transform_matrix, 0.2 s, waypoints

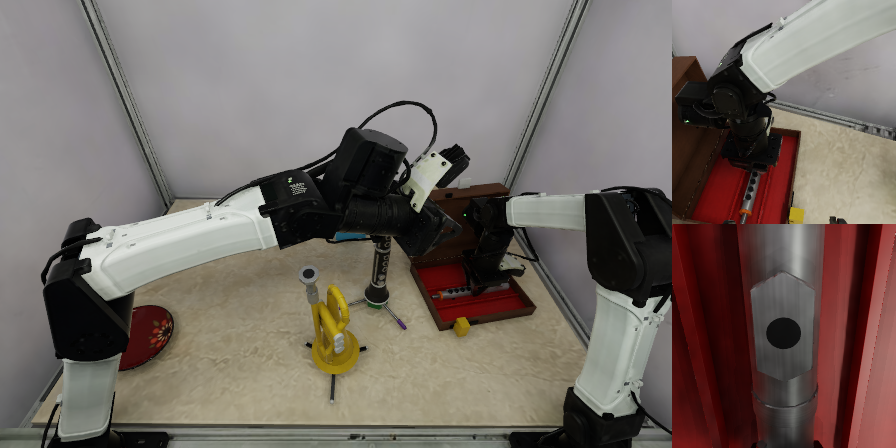R 343 -336 25, -1 1 -100, -98 -18 1, 20. L 212 -160 346, 33 -87 -38, -93 -36 1, 36. Camera -170 7 659, 77 0 -64, 0 -100 0
right matrix: 0.180 -0.984 -0.008 0.343 -0.984 -0.180 0.010 -0.336 -0.011 0.006 -1.000 0.025; gripper: 0.020
left matrix: 0.141 -0.933 0.332 0.212 -0.348 -0.360 -0.866 -0.160 0.927 0.007 -0.375 0.346; gripper: 0.036

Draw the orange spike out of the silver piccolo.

right matrix: 0.180 -0.984 -0.003 0.341 -0.984 -0.180 0.012 -0.337 -0.013 0.001 -1.000 0.061; gripper: 0.011
